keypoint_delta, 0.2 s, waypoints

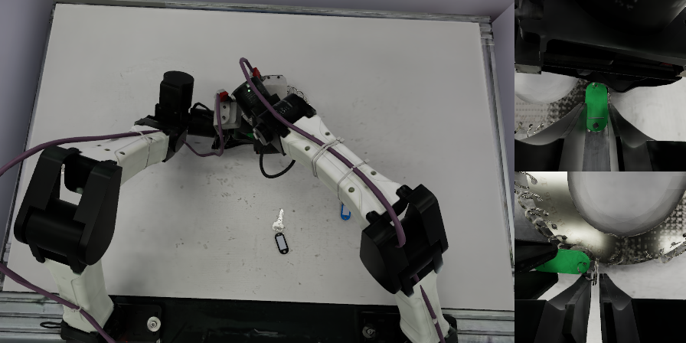R 33 740 231, -1 95 31, 100 -1 5, 7. L -8 727 253, 97 25 -3, -3 -1 -100, 21. Camera 767, 1 97 22, 100 -1 0

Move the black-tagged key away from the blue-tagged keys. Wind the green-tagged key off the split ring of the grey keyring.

R501499499505500502491501501 L500500500500501521499500479
